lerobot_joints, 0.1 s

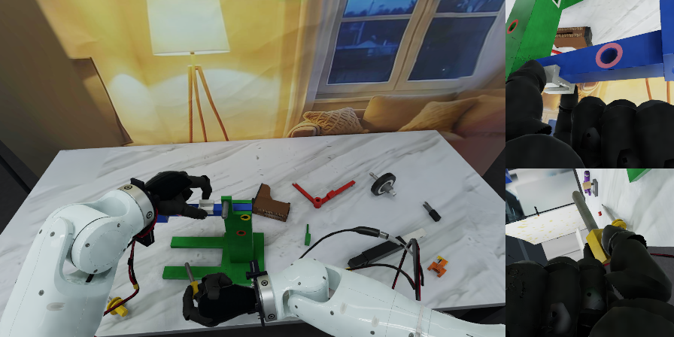R joints -64 -61 21 -86 -133 3 -45, 314 119 116, 32 66 -68, 34 -75 -56, 13, tips 20 -134 198, 28 -140 193, -1 -111 118, 8 -116 107, 22 -114 97. L joints 89 -74 -86 -119 60 -12 -45, 450 98 233, -2 -69 -72, 100 -1 -1, 26, tips -13 137 198, -3 162 190, -10 125 107, -2 127 93, 8 125 80. Camera 77 -4 704, 72 -1 -70, -4 -100 -2
{"right_j1.pos": -64.1, "right_j2.pos": -60.7, "right_j3.pos": 20.8, "right_j4.pos": -86.3, "right_j5.pos": -132.6, "right_j6.pos": 3.1, "right_j7.pos": -45.1, "right_grip.pos": 15, "right_thumb_x.pos": 19.6, "right_thumb_y.pos": -133.9, "right_thumb_z.pos": 197.9, "right_index_x.pos": 27.7, "right_index_y.pos": -139.8, "right_index_z.pos": 193.2, "right_middle_x.pos": -0.9, "right_middle_y.pos": -111.5, "right_middle_z.pos": 118.3, "right_ring_x.pos": 7.7, "right_ring_y.pos": -115.8, "right_ring_z.pos": 107.2, "right_little_x.pos": 22.1, "right_little_y.pos": -113.6, "right_little_z.pos": 96.5, "left_j1.pos": 89.2, "left_j2.pos": -73.6, "left_j3.pos": -86.0, "left_j4.pos": -118.7, "left_j5.pos": 59.7, "left_j6.pos": -11.7, "left_j7.pos": -45.5, "left_grip.pos": 29, "left_thumb_x.pos": -13.3, "left_thumb_y.pos": 137.0, "left_thumb_z.pos": 198.4, "left_index_x.pos": -3.3, "left_index_y.pos": 161.9, "left_index_z.pos": 189.8, "left_middle_x.pos": -10.5, "left_middle_y.pos": 125.1, "left_middle_z.pos": 107.2, "left_ring_x.pos": -1.7, "left_ring_y.pos": 126.9, "left_ring_z.pos": 92.6, "left_little_x.pos": 8.3, "left_little_y.pos": 124.8, "left_little_z.pos": 80.3}

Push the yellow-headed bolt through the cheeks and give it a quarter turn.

{"right_j1.pos": -68.1, "right_j2.pos": -59.3, "right_j3.pos": 23.8, "right_j4.pos": -84.8, "right_j5.pos": -127.2, "right_j6.pos": 11.4, "right_j7.pos": -49.5, "right_grip.pos": 0, "right_thumb_x.pos": 19.3, "right_thumb_y.pos": -133.5, "right_thumb_z.pos": 198.3, "right_index_x.pos": 27.6, "right_index_y.pos": -140.2, "right_index_z.pos": 193.5, "right_middle_x.pos": -0.9, "right_middle_y.pos": -111.5, "right_middle_z.pos": 118.3, "right_ring_x.pos": 7.7, "right_ring_y.pos": -115.8, "right_ring_z.pos": 107.2, "right_little_x.pos": 22.1, "right_little_y.pos": -113.6, "right_little_z.pos": 96.5, "left_j1.pos": 89.2, "left_j2.pos": -73.6, "left_j3.pos": -86.0, "left_j4.pos": -118.7, "left_j5.pos": 59.7, "left_j6.pos": -11.7, "left_j7.pos": -45.5, "left_grip.pos": 0, "left_thumb_x.pos": -13.9, "left_thumb_y.pos": 137.5, "left_thumb_z.pos": 198.3, "left_index_x.pos": -3.6, "left_index_y.pos": 162.6, "left_index_z.pos": 190.2, "left_middle_x.pos": -10.5, "left_middle_y.pos": 125.1, "left_middle_z.pos": 107.2, "left_ring_x.pos": -1.7, "left_ring_y.pos": 126.9, "left_ring_z.pos": 92.6, "left_little_x.pos": 8.3, "left_little_y.pos": 124.8, "left_little_z.pos": 80.3}
